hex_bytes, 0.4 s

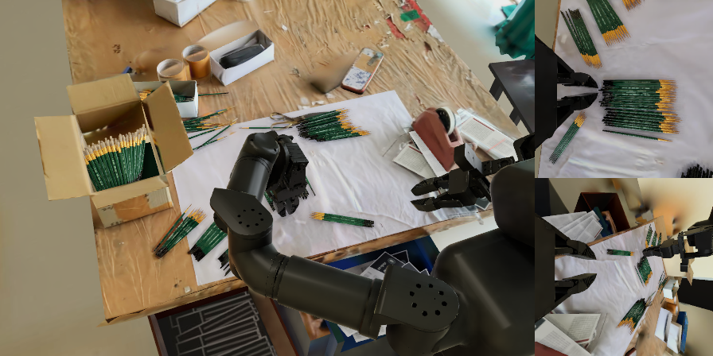R 378 1070 723, -74 65 17, 23 1 97, 31. L 47 1125 722, 0 100 0, 91 0 41, 10. Camera 1149, 0 81 59, 100 0 0

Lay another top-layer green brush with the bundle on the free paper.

8348B96C27C5826825A958177FA819800800800E73
